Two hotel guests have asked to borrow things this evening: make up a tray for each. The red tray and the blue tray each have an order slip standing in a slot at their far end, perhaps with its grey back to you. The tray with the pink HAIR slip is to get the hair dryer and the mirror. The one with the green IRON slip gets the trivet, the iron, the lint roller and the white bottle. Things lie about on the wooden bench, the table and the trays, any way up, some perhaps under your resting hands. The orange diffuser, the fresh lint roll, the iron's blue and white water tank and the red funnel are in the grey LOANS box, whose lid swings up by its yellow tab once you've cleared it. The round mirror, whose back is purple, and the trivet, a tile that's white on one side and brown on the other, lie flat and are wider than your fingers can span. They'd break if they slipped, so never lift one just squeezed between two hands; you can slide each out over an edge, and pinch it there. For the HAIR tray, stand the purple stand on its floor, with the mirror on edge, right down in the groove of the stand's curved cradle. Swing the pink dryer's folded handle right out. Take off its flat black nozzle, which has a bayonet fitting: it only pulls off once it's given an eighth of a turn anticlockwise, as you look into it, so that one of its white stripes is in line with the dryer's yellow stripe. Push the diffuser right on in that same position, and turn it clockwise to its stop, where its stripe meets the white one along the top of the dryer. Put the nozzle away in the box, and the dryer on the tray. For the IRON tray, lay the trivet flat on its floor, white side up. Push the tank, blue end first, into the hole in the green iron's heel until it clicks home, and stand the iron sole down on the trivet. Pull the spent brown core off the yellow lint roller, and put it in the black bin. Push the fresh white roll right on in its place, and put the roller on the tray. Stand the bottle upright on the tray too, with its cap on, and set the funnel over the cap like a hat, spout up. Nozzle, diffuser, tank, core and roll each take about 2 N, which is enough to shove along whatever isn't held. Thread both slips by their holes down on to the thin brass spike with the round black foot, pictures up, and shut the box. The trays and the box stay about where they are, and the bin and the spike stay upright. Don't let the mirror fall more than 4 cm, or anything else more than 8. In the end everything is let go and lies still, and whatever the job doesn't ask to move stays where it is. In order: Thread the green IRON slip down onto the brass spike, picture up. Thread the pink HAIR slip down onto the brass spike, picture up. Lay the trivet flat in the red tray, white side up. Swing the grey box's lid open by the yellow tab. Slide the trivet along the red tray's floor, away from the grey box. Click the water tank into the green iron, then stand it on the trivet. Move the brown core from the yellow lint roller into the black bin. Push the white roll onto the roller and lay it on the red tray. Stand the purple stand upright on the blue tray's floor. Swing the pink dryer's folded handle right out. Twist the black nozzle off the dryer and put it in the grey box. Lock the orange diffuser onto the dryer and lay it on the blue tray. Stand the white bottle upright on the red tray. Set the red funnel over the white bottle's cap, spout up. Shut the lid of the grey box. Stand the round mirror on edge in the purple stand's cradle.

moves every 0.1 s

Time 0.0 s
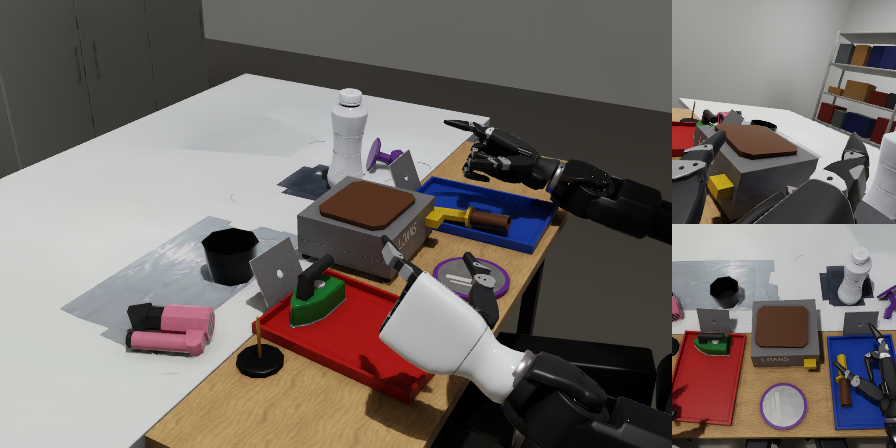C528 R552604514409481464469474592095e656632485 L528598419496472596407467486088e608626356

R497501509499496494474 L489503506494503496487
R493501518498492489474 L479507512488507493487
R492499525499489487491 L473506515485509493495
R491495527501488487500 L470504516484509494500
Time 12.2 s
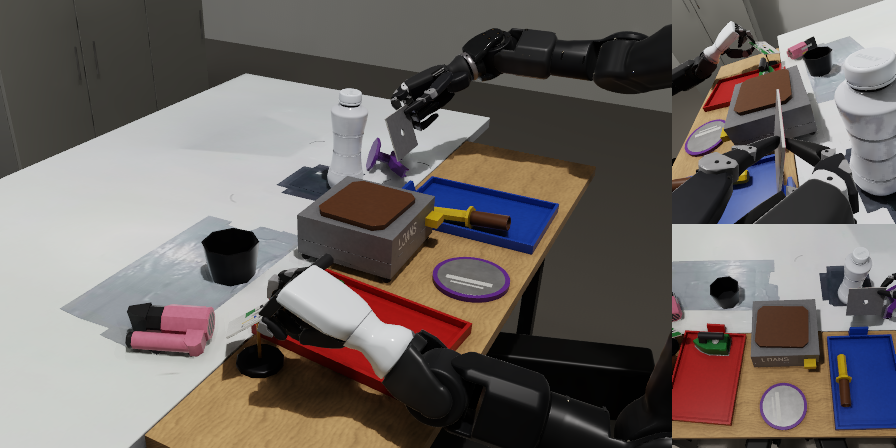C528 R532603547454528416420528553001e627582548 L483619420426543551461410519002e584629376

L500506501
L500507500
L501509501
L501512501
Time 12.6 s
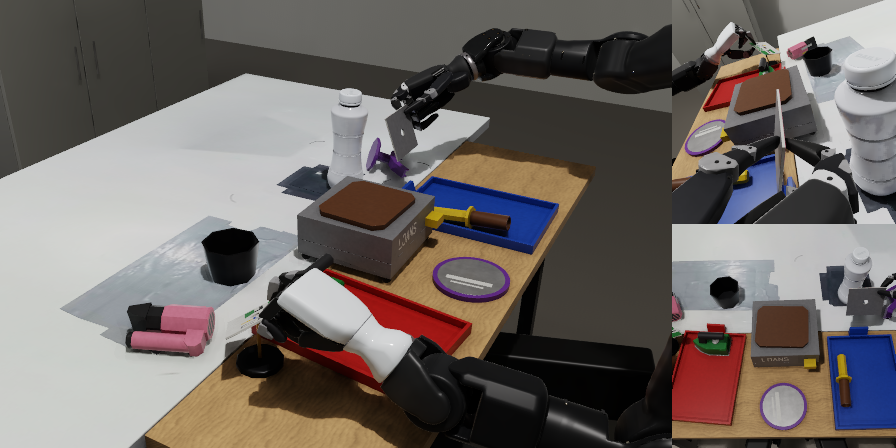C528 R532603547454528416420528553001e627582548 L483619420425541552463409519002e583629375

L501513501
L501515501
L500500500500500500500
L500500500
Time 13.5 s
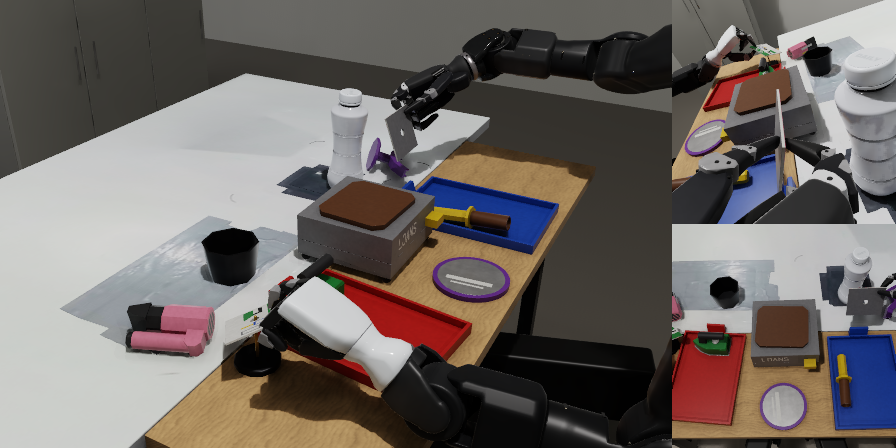C528 R532603547454528416420528553001e627582548 L483622420426543551461410519001e583629374

L501490500495501493500
L502483501494501494500
L501482501494501495500
L501488502497501498500
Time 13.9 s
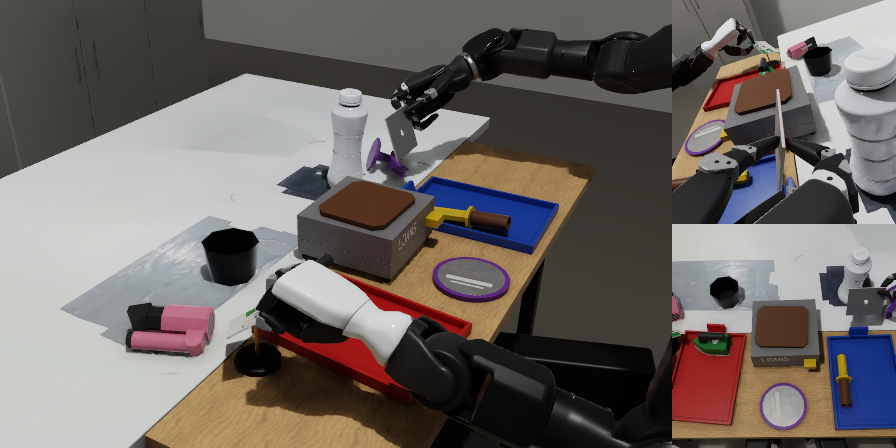C528 R532603547454528416420528553001e627582548 L483617420430553548454415526001e582628372

L500493502e495497493
Le496498494
hold
hold
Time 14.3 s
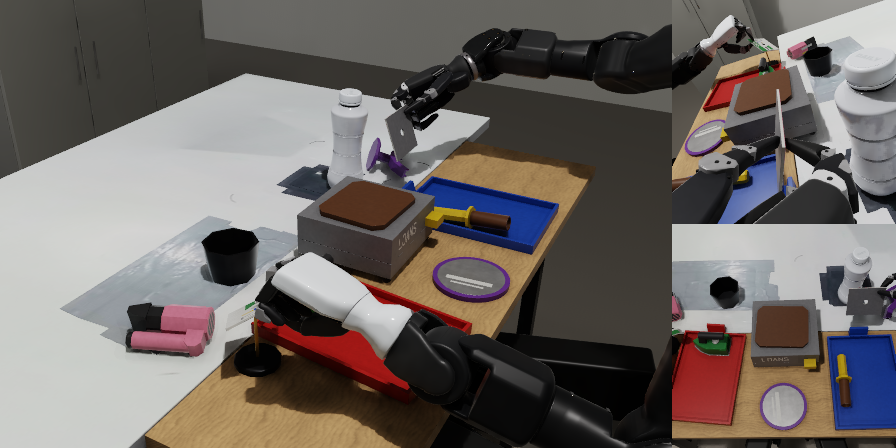C528 R532603547454528416420528553001e627582548 L483616420429552548455415527001e581628371

hold
hold
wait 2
L500503501499501499500
L499506502498501498500
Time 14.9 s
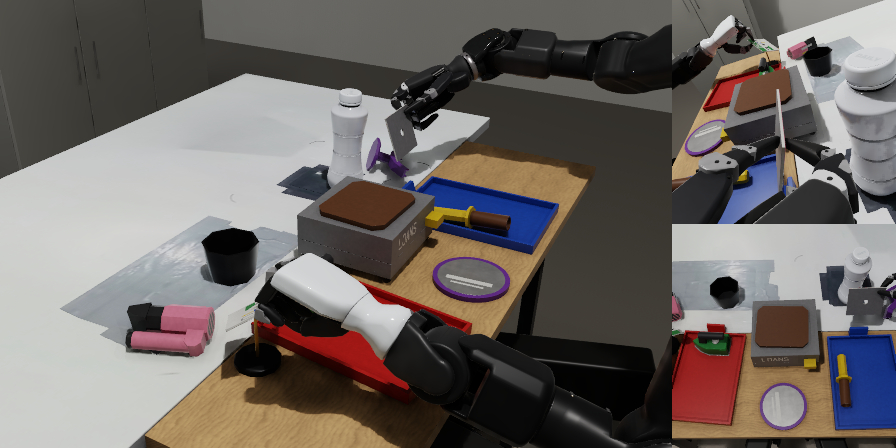C528 R532603547454528416420528553001e627582548 L483617420430553548454415527001e581628371

L499507502
L500508502
L500507502
L501507502
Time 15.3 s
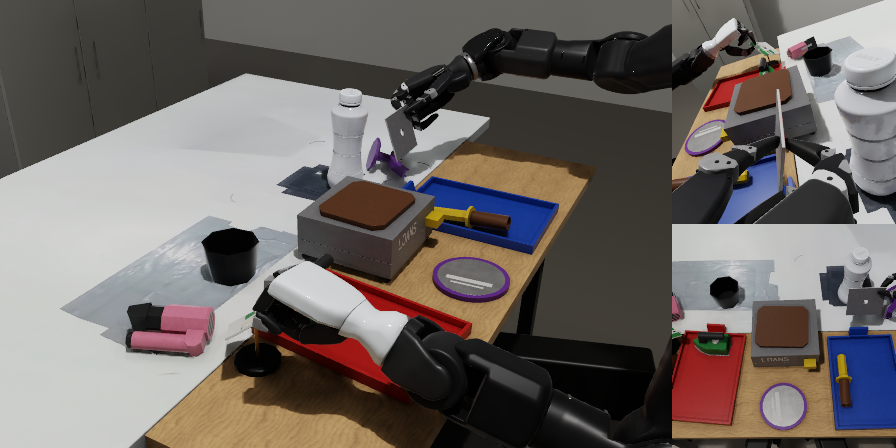C528 R532603547454528416420528553001e627582548 L483619420431555547453416528001e581628370

L501505501
L501505501
L501506501
L501508501
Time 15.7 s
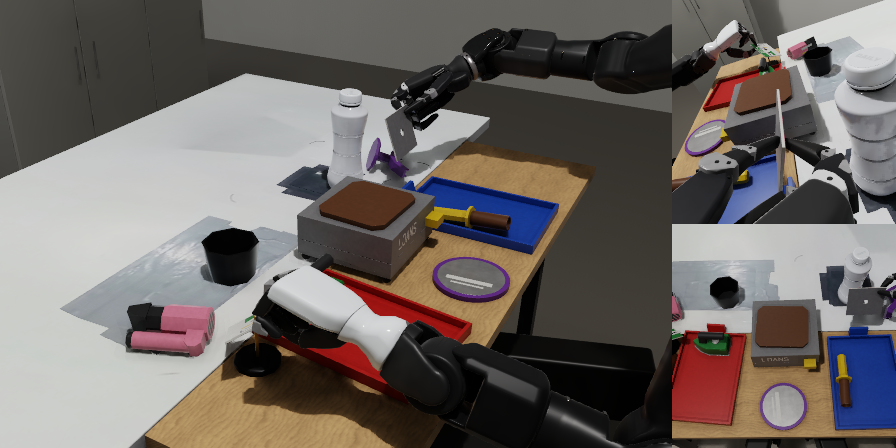C528 R532603547454528416420528553001e627582548 L483621420431554548453416528001e581628371

L501509501
L501509500
L501509500
L501505500
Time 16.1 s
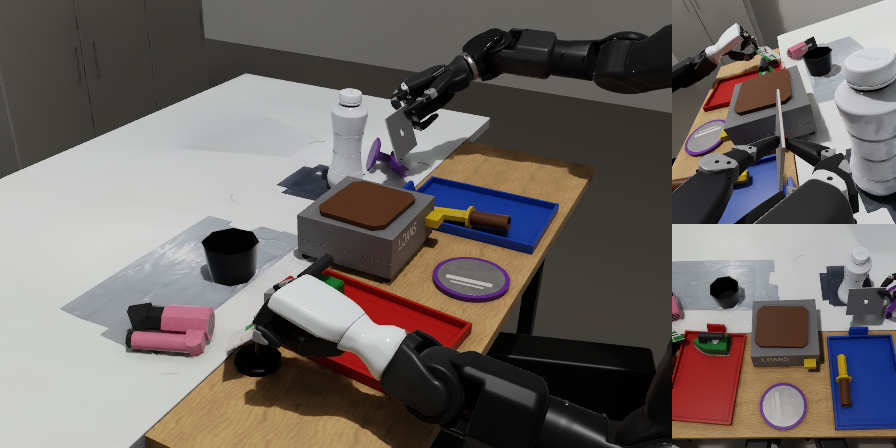C528 R532603547454528416420528553001e627582548 L483624420431555548453416528001e581628371

L501503501
hold
hold
hold
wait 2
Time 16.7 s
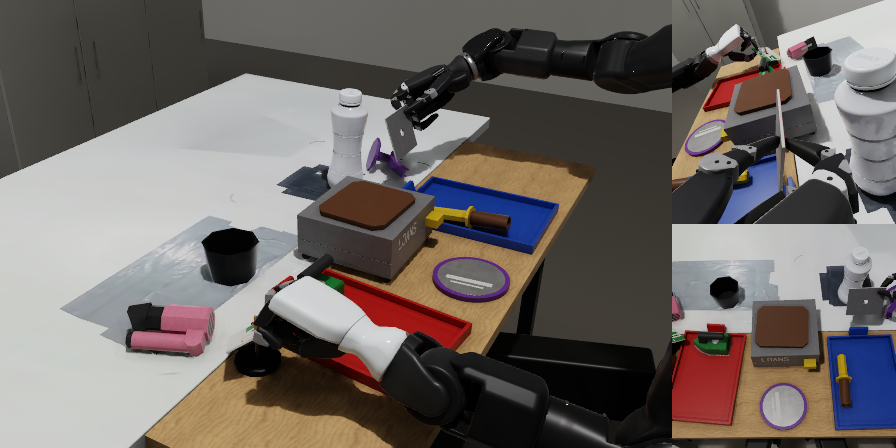C528 R532603547454528416420528553001e627582548 L483624420431555548453416528001e582628371

hold
hold
R501500485493502497500 L501499500500500500524
R502500470486504494500 L501499500500499500524
R506503460484503492500 L500500499500499499514
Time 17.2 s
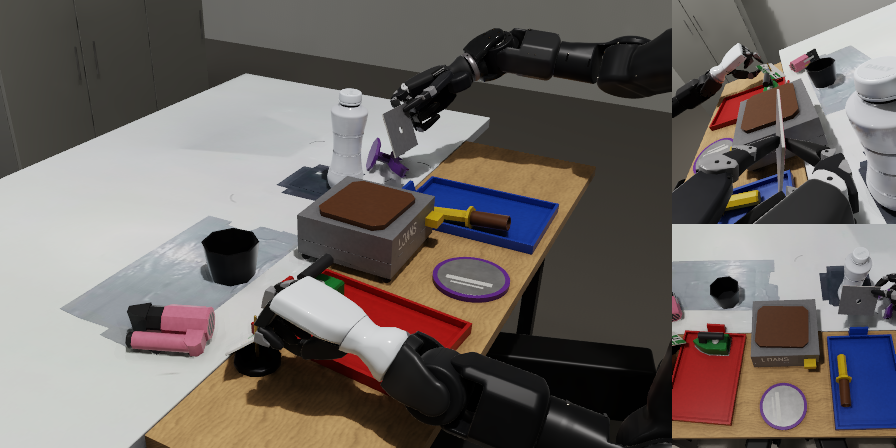C528 R531600540451519415424538552001e629584549 L483624420431554547453416528018e582628371

R508509459483503491500 L501499500500500499505
R509510463486502490500 L509493493
R509507468487503490500 L516489487
R507503467487503491500 L525488489500501502500
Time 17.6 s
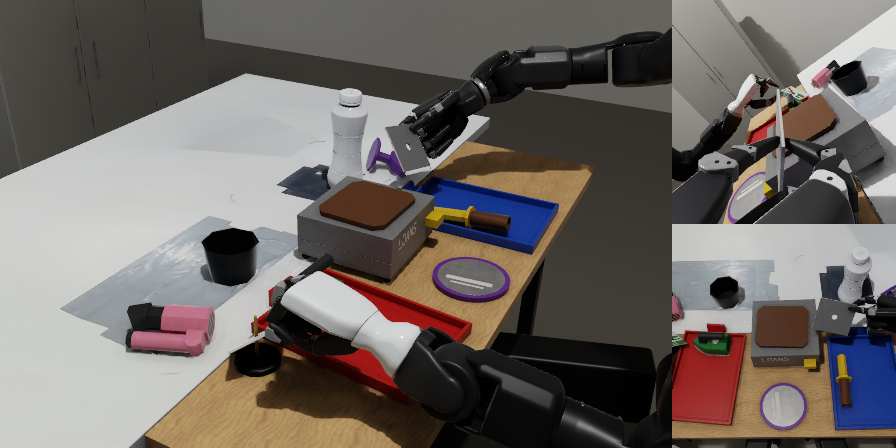C528 R533603524447503415433559544001e634582552 L487621419431554548454416528019e585628369

R506501464487503492500 L529488492500502504500
R505501477493501496500 L520494496500502503500e515499487
R505502479493500497500 L522495503500503506500e516500491
R503503479490502495500e500499501 L528493509500504509500
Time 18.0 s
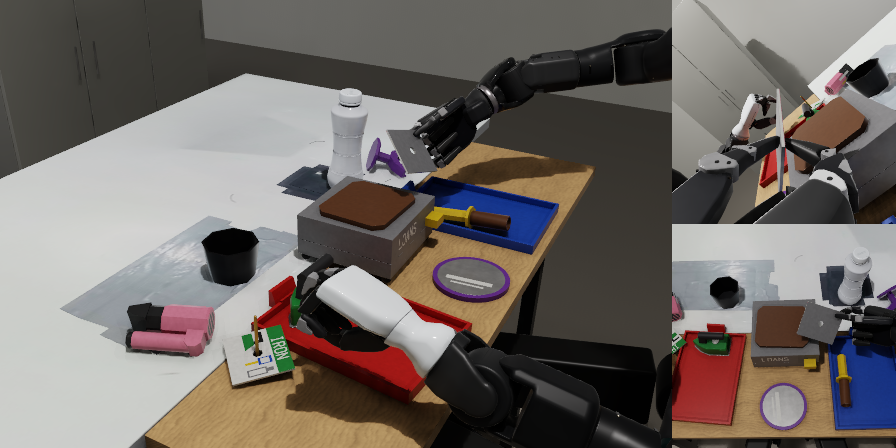C528 R534603515444495417438569537001e635581552 L496617418428548550462412529019e592629365

R505504472489501494500e499498500 L532491510501504511500
R505503472490501495500 L534493511501504510500
R502497473489502496500 L535493512501504510500
R503499472489502496500 L533493512501504510500
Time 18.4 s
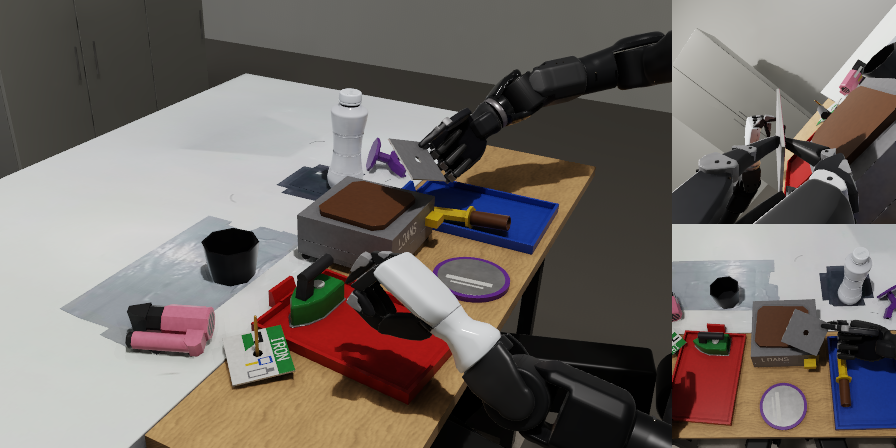C528 R535604506441487420445579528001e635582551 L509613423425535556479407530019e601629365

R504502469489502495500e495502497 L533493511502505510500
R504502469488502495500e493499498 L534492511502505511500
R504502471490501495500 L532492511501504511500
R502496472489501496500 L532492512501504510500
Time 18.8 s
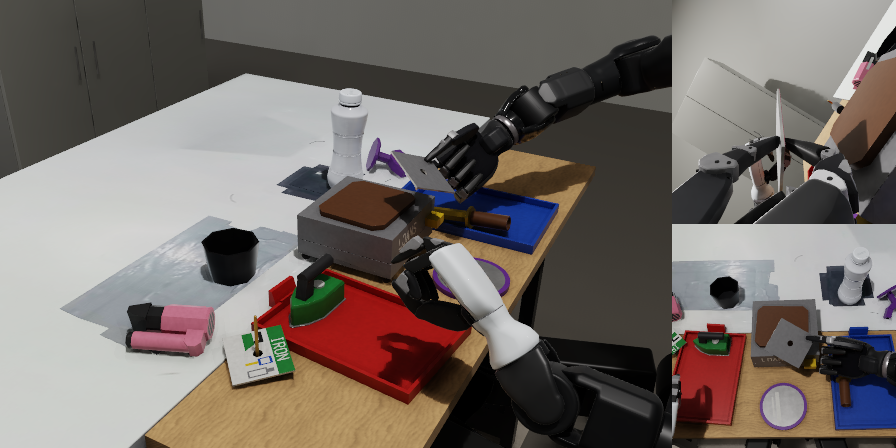C528 R536605495436480426452586517001e634584550 L522609427424521562497404529019e609629365

R503498469488501495500 L533491512501504511500
R504500469488502495500e493510492 L532491511502504511500
R504501469488502495500e493511491 L532491511502504510500
R505501469488501495500 L532491512501504510500
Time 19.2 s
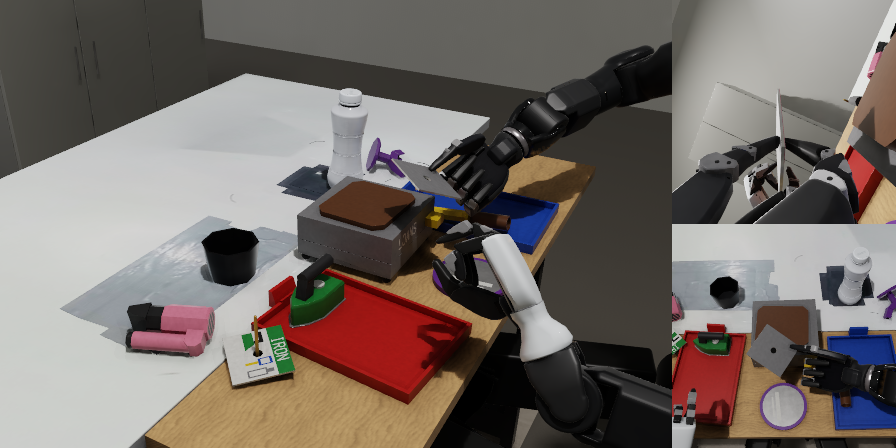C528 R537604485432473432459591505001e631588547 L534605432426507567515405527019e615629366

R504499470488501496500 L532490512501505510500
R504501469488502495500 L532490512502505511500
R504501468487502495500 L532489512502504512500
R504500468487501495500 L531490512501504511500
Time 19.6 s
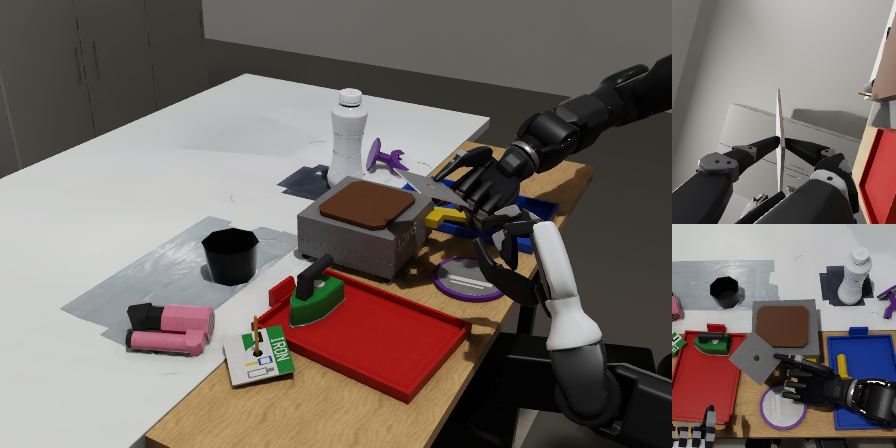C528 R538604475427468439465593493001e629595542 L548601437431494572533409524019e619628367

R505500466486502495500 L518494506501502505500
R504499468487502495500 L505498501
R505499469487501495500
R503499480492501497500
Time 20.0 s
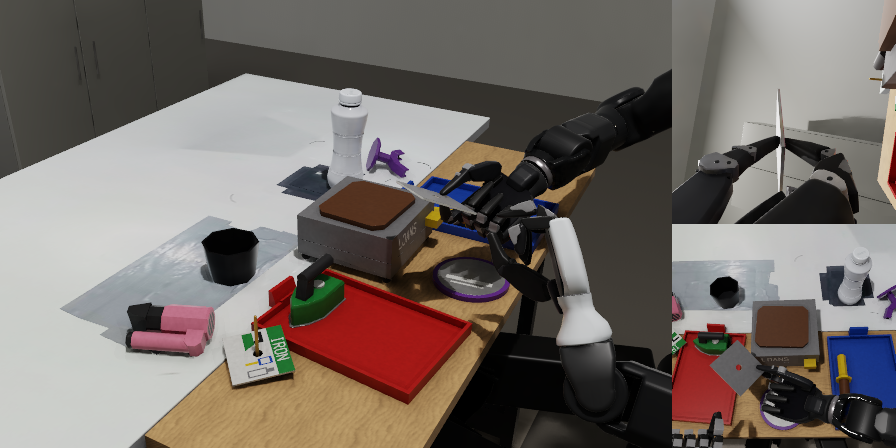C528 R539604464424464447470593480001e628603534 L551600438432492573535409523019e621628367

R503499484493501498500e503519481
R502499485494501498500e504520480
R503501484493500497500
R504501484494499498500
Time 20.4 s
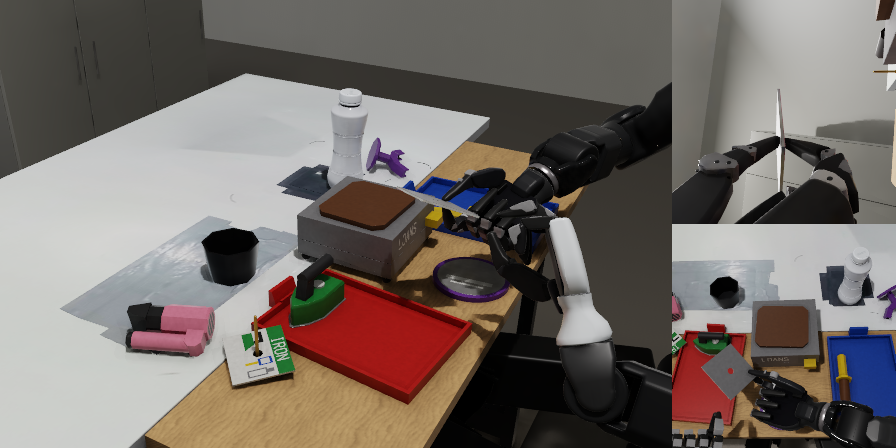C528 R539604460422462451472592473001e628608529 L551600438432492573535409523019e621628368

R503500488495500498500
R502499490496501498500e505515483
R502499490496501498500e506516482
R503499488495500499500
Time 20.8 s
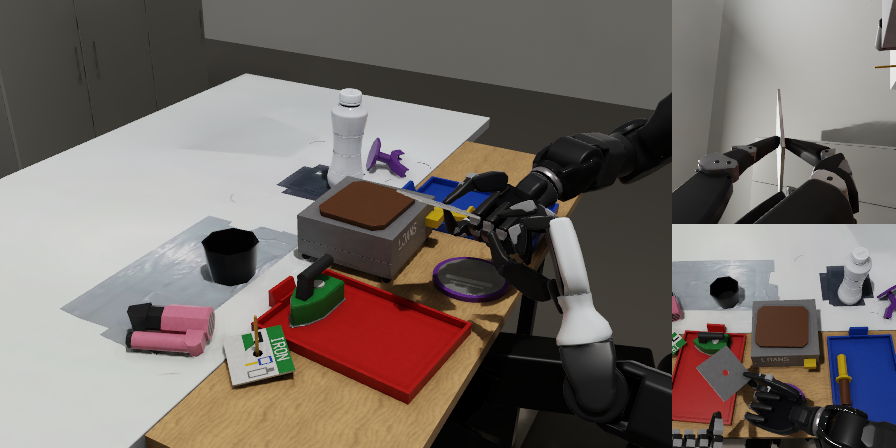C528 R539604457420462454474592470001e629612524 L551600438432491573535409523019e621628368

R503500490496499499500
R502499495
R501499498e503505494
R501499498e503505495
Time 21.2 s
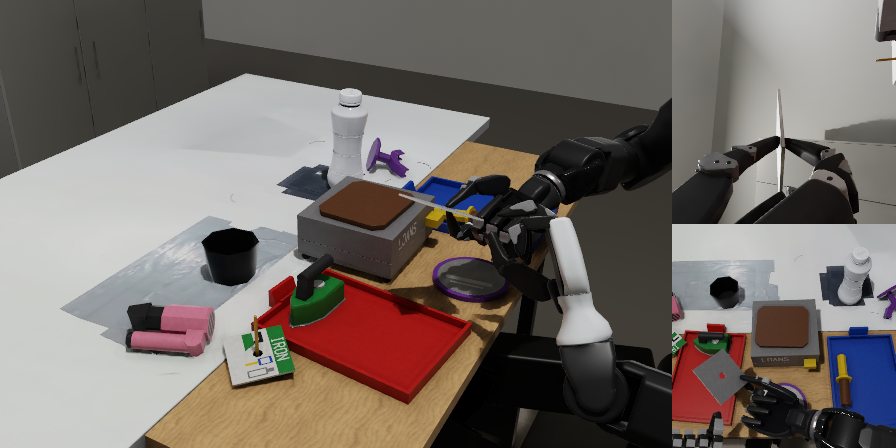C528 R539604456420462454475591467001e629614522 L551600438432491573535409523019e621628368

R501500498
R501500498
hold
hold
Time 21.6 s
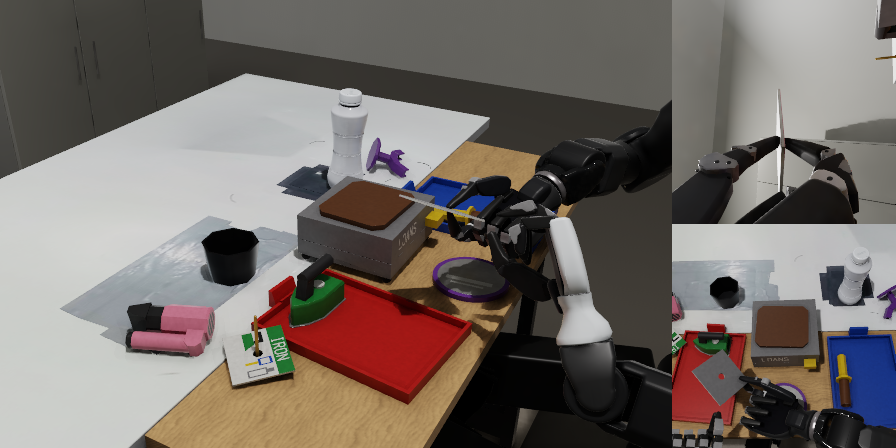C528 R539604455420462454475591467001e629615521 L551600438432491573535409523019e621628368

hold
hold
hold
L492501506
L483502512500500499500
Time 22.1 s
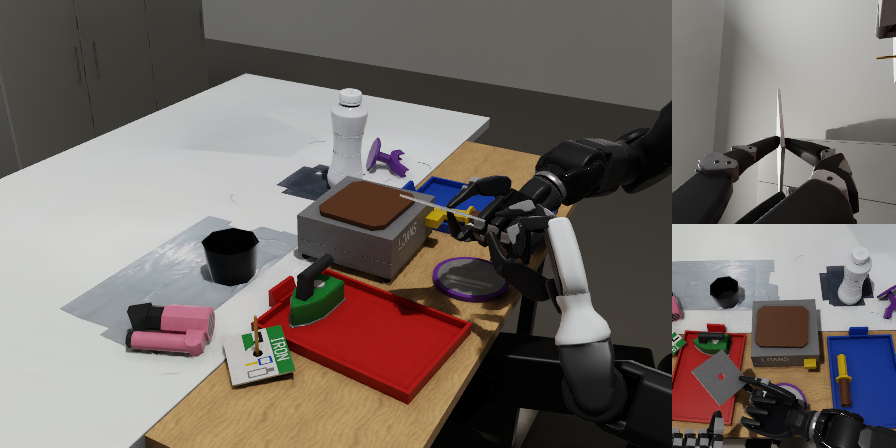C528 R539604455420461454475591467001e630615521 L549600439432492572535409523019e620628368

L481500515
L484498515
Re504505494 L489498512
Re504506493 L492499509
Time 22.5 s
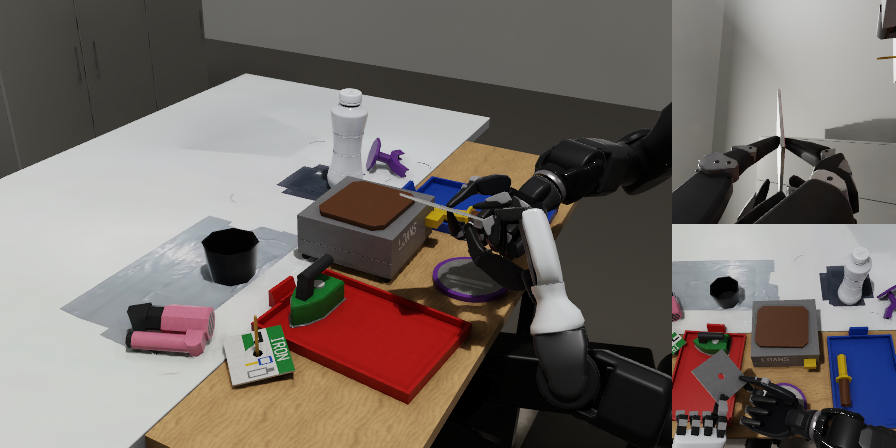C528 R539604455420461454475591467001e630615520 L544599443431491572535409522019e614630372

L496500505500501500494
L498501503500501500494
L499501502499501500490
L499501501499500499491
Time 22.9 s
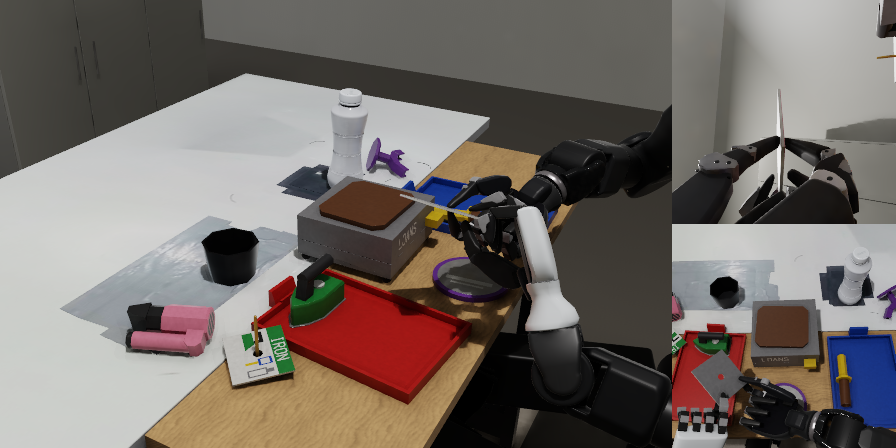C528 R540604455420461454475591467001e630616520 L543599444431491572535409522009e613630373

L500501501500500500495
hold
hold
hold
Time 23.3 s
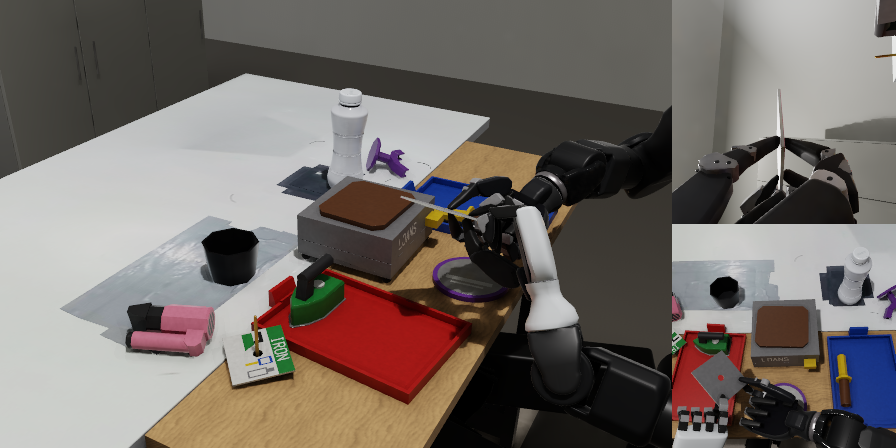C528 R540604455420462454475591467001e631616519 L543599444431491572535409522002e613630373

hold
R500499501500501500522
R500500502500501500522
R501500501500500500513
R501502500
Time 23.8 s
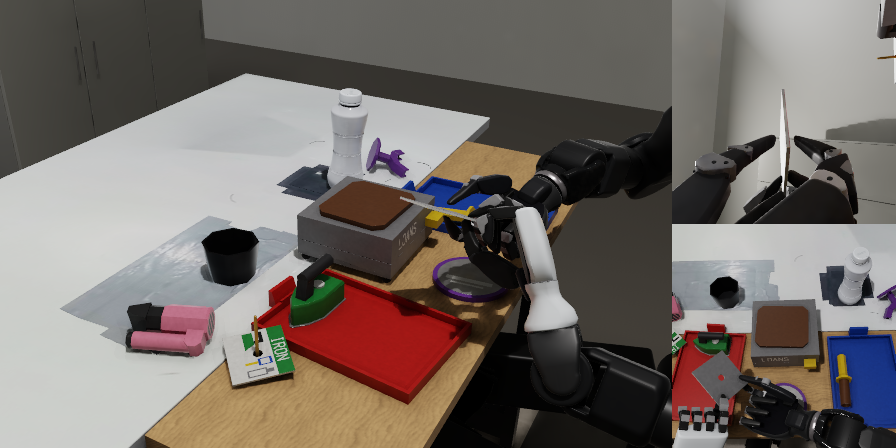C528 R540604455420461454475591467016e631616520 L543600444431492572534409522002e613630373

R509505505
R517509510
R523510512 L492501497493500504500
R524510511 L484503494486500508500
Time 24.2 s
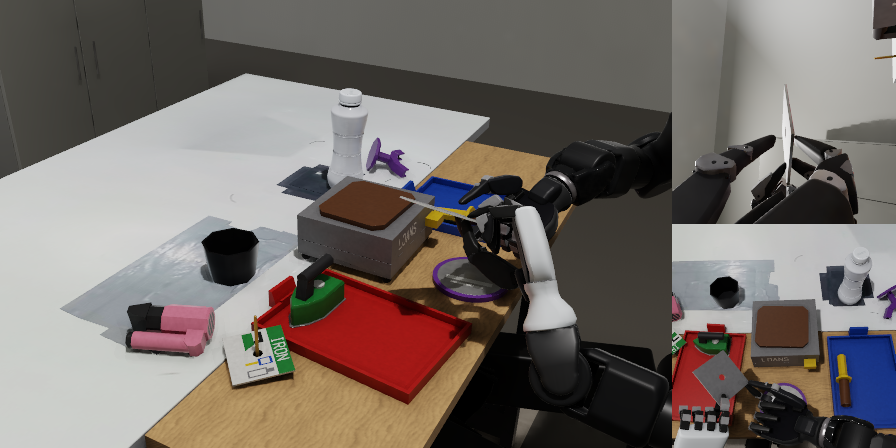C528 R545605458420461455474591467016e636617521 L542601444432493573537411527002e611630372

R526496502 L479504491483500510500
R527484493 L478502491484500510500
R519485492 L485501494489500507500
R519482489e507510487 L486500494489500507500
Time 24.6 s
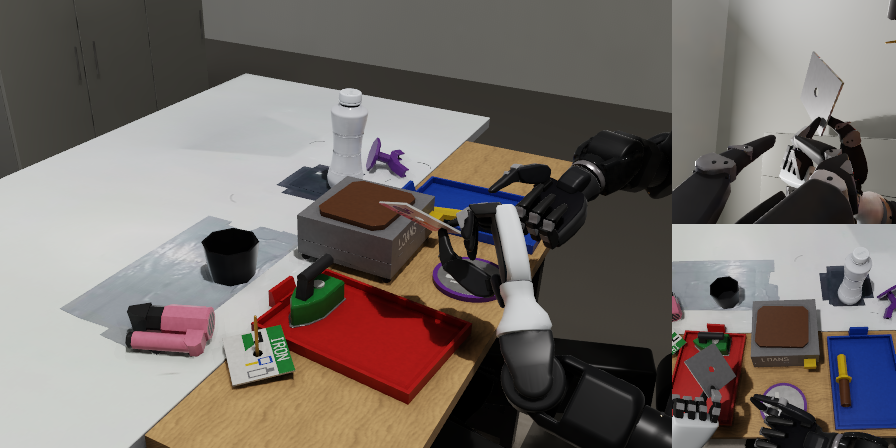C528 R553601456420462454475591468016e641618522 L535602442432499573547423543002e601629364

R521479488e506513480 L484502494486500508500
R518480488 L486501495489500506500
R508490493 L484500494488500507500
R501499499 L483501494485501509500
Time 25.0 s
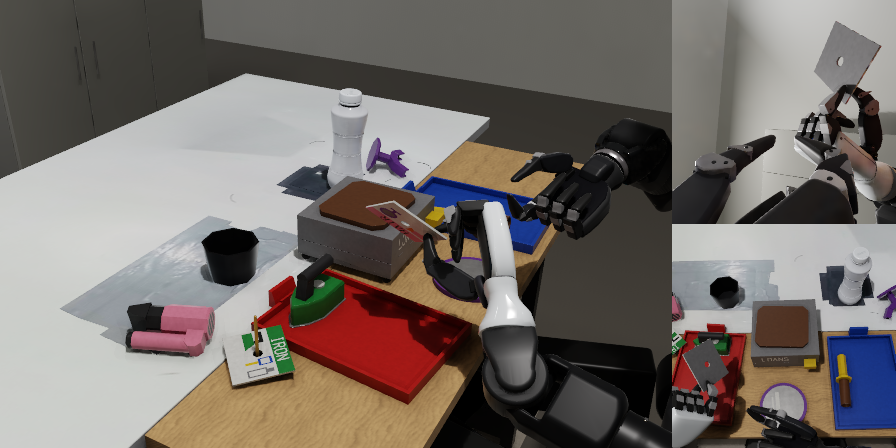C528 R559595453421461454474591467016e642621517 L530603440432505574554436554002e593626358

Re505505493 L480499493483501510500e464483473
Re505505492 L479498493482501510500e464481474
R501502498 L481498495481501511500
R501502498 L481497495482501511500
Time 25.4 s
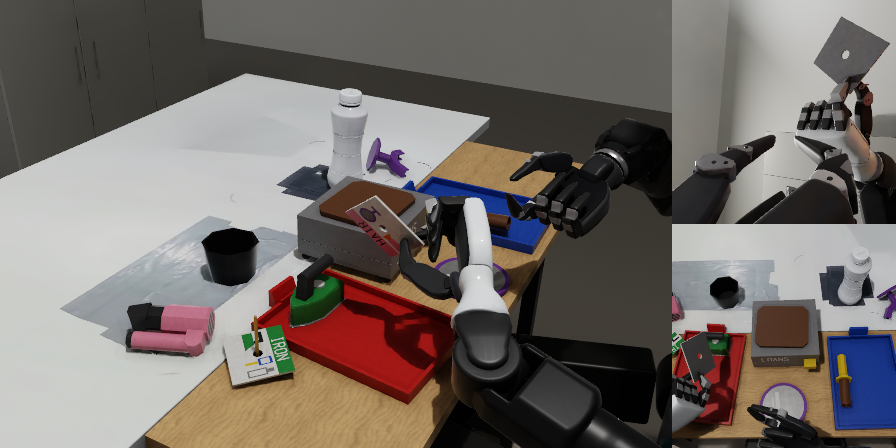C528 R558595453420461455474591467016e643622515 L523604438432514572562458566002e581620350

L482495495483501510500
L482494495483501510500
L482494494482501510500e464467477
L482494494482501510500e462462476
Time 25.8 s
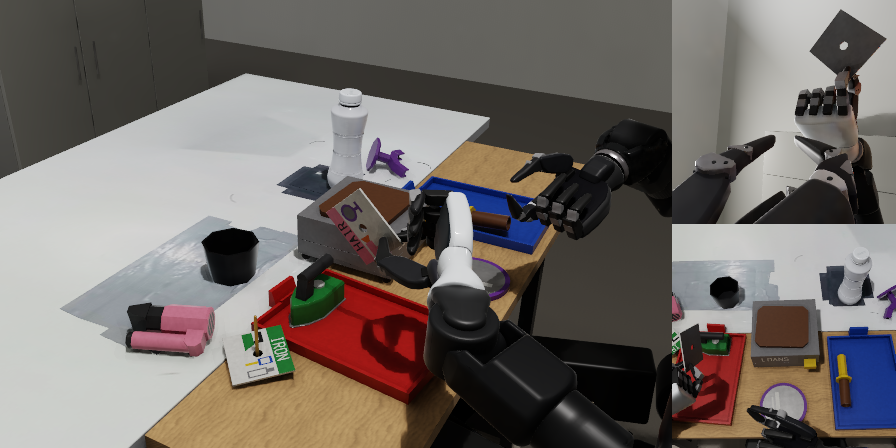C528 R559595453420461454475591467016e643622515 L517603436431522569567483573002e569611343

L483495494481501511500
L483494494482501511500
L482494494482500510500e467457485
L482495493482500510500e467453485
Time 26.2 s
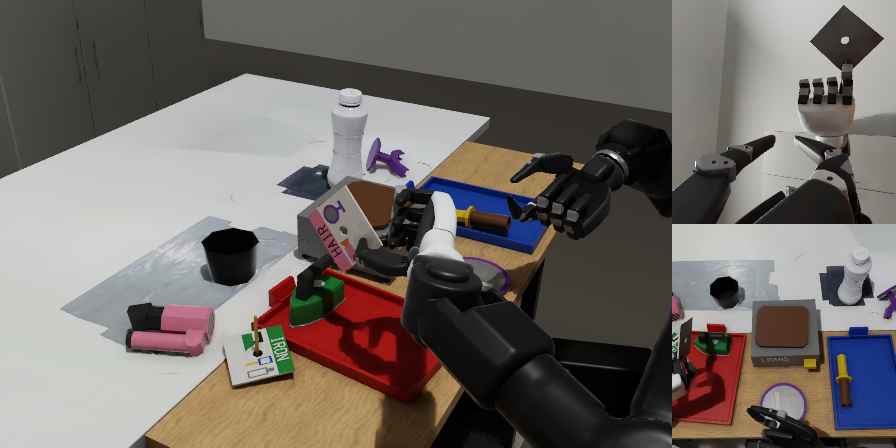C528 R559595453420461454475591467016e643622515 L511603434428529563568510573002e558598338

L482497491481501510500
L481497491481500510500
L481499492482499510500e476460496
L482499492483500510500e477458497
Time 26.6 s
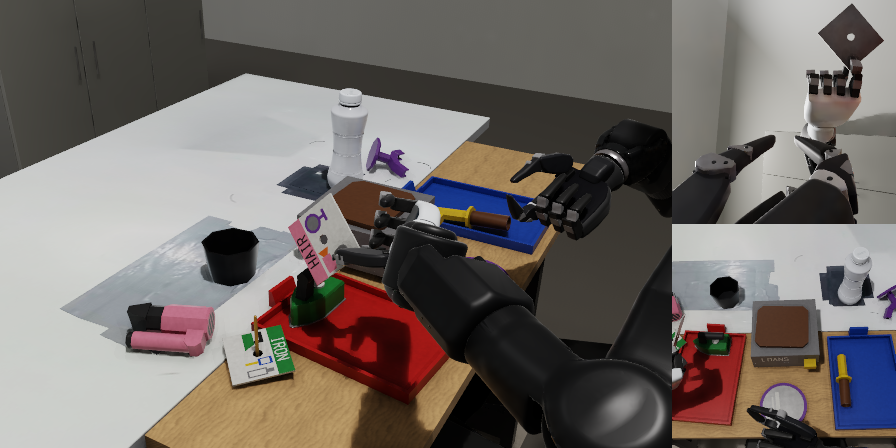C528 R558595453420461454475591467016e643622515 L505605431424535555565535567002e548584336

L481502489482500511500
L479503489482499511500
L481506490482500509500e481467505
L481507490482500509500e479457507
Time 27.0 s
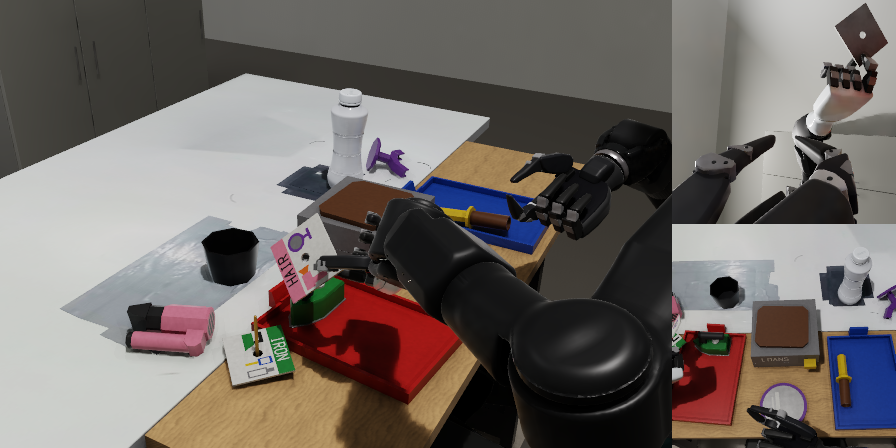C528 R558595453420461454475591467016e643622515 L499609428420538547560558555002e541572337

L478508488482500510500
L477507489483501511500
L479507490484501510500
L481506492486500509500e483465517
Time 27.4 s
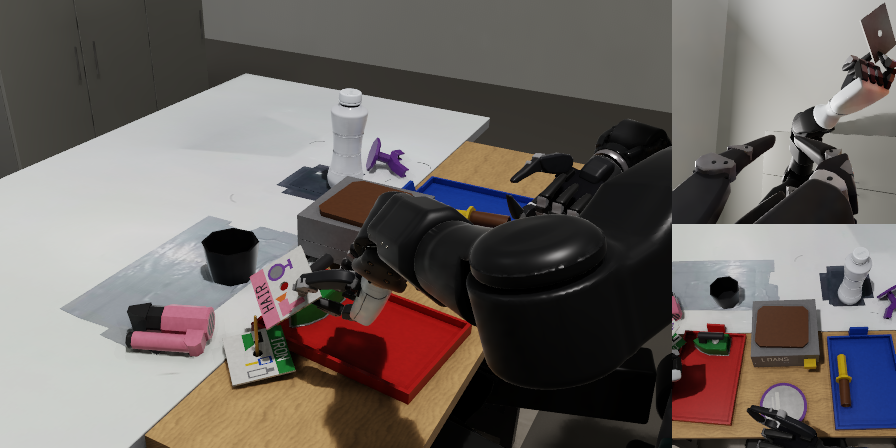C528 R558595453420461454475591467016e643622515 L493616423416539539553576538001e535560342

L483502494489500508500
L488496498494501505500
L490497498496500504500
L492501497495500504500
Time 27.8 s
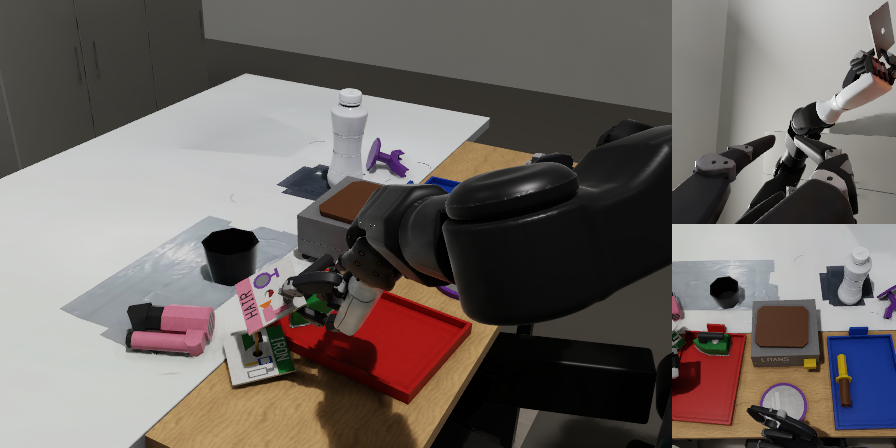C528 R558595453420461454475591467016e643622515 L489617421414537536548583530001e531553346

L493504497495500504500
L492502498496500504500
L493502499496500503500
L494502498495500503500
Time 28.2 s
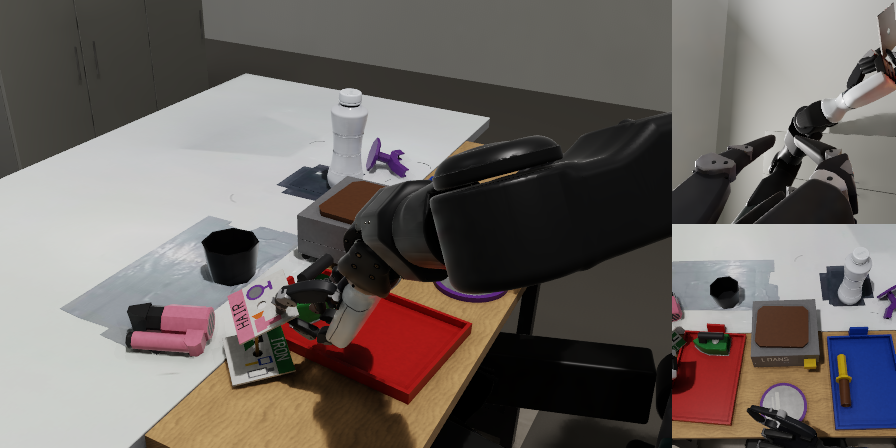C528 R558595453420461454475591467016e643622515 L487619419413536534545586524001e529550349

L494502498496500503500
L495499500498500502500
L496498501
L497498500
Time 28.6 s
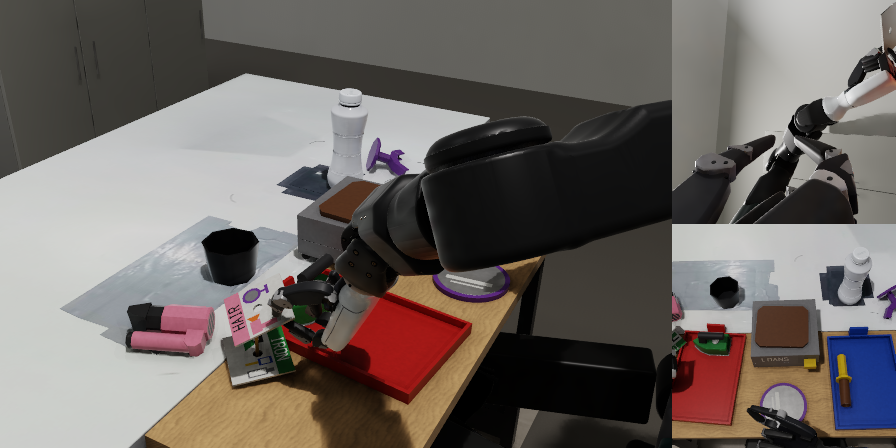C528 R558595453420461454475591467016e643622515 L486620419412535533543588521001e528548351

hold
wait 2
L499503499
L499506499
L500508500
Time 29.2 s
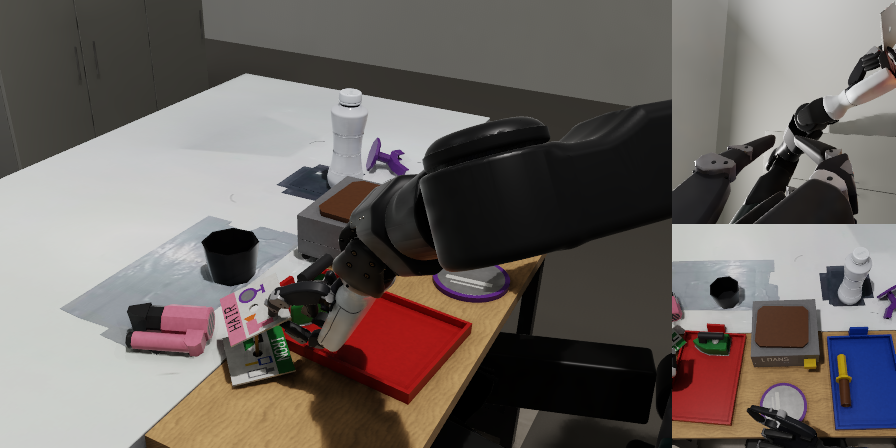C528 R558595453420461454475591467017e643622515 L485620419412534532542588522001e528548352

L501508500e496494508
L502508500e495491510
L500505502
L500506502
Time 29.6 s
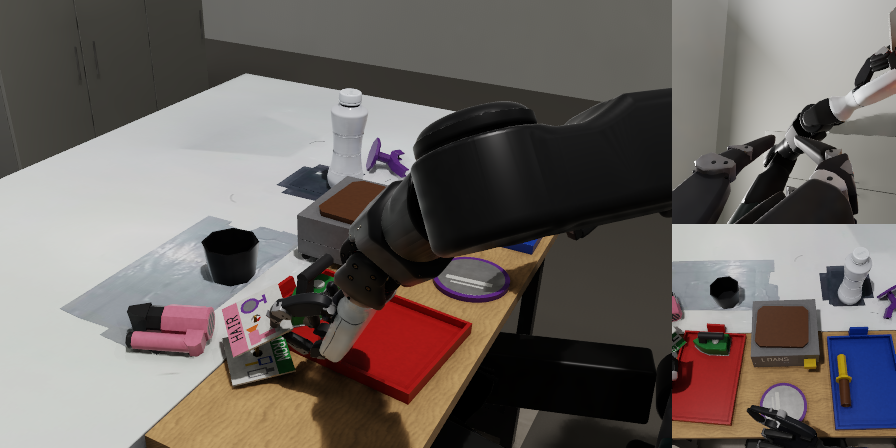C528 R558595453420461454475591467017e643622515 L485623419412535532542588521001e527547355

L500506501
L501507501e496494510
L501508500e495493512
L500507501
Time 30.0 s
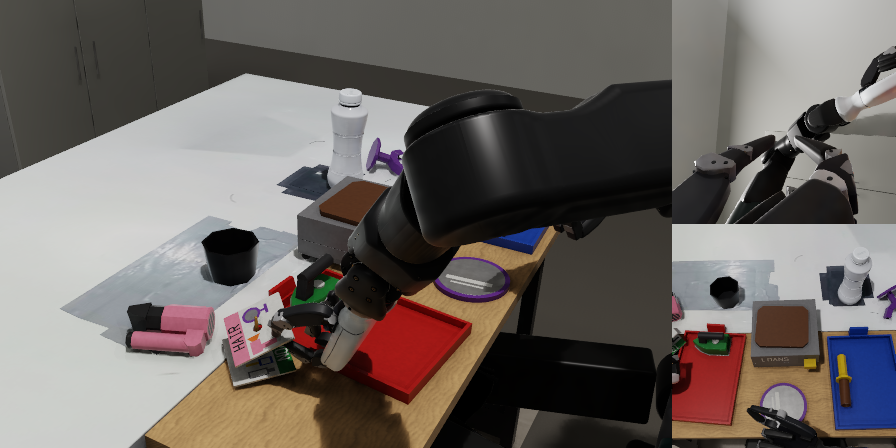C528 R558595453420461454475591467017e643622515 L485626419412535532543588521001e526546357

L499506502
L500507502
L501508501e495496513
L502508501e495494514
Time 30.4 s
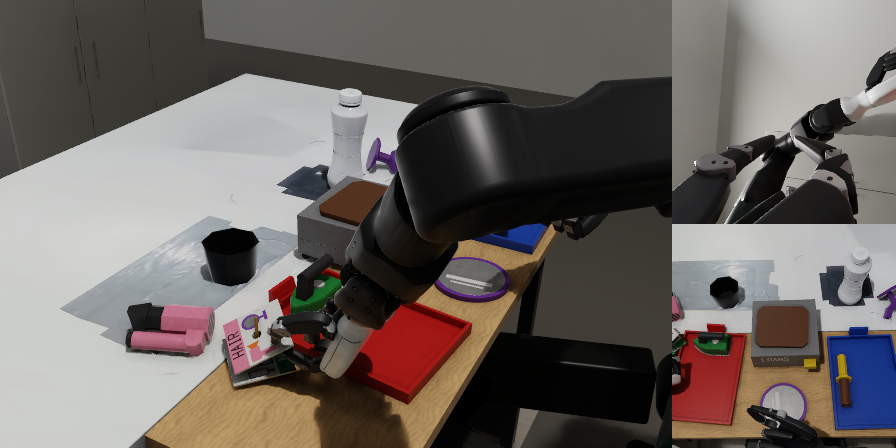C528 R558595453420461454475591467017e643622515 L485629418412535532543588522001e525546360

L501503502
L499499503
L499498502
hold
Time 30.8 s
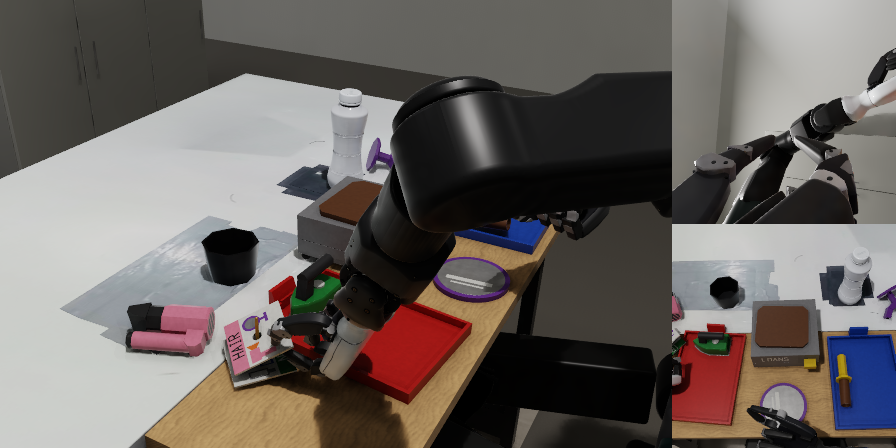C528 R558595453420461454475591467017e643622515 L485630419412535532543588521001e524545362

hold
hold
hold
hold
R497501506508497503505 L501500500500500500524
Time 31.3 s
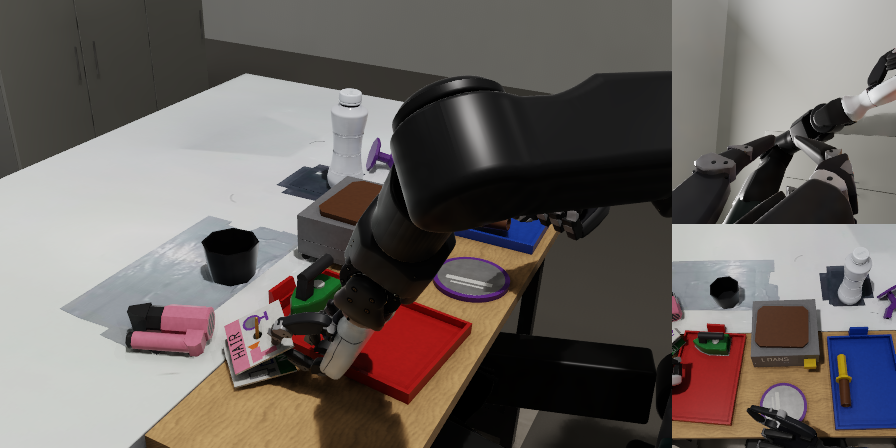C528 R559595453421461453475591468017e642621516 L485629419412535532543588521005e524545362

R493502512515495506505 L501500500500501500524
R489503519519494507500 L501500499500500500513
R488501520520494508500 Le498492508
R488500521520494508505 L511495496e500487504
